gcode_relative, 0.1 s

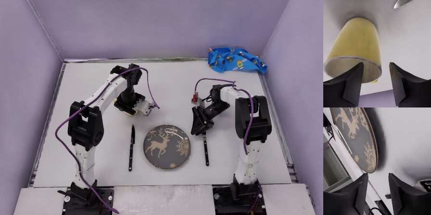R 276 -150 44, -27 73 -63, 24 -58 -78, 37. L 395 173 91, 0 0 -100, -88 48 0, 44. Camera -160 3 980, 52 0 -85, -1 -100 -1

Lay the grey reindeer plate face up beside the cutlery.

T1 G91 G1 X0.7 Y-4.8 Z4.6 A-0.2 B0.1 C-0.1 S65.7
T2 G91 G1 X-0.6 Y0.3 Z2.4 A0.1 B0.1 C0.0 S44.3
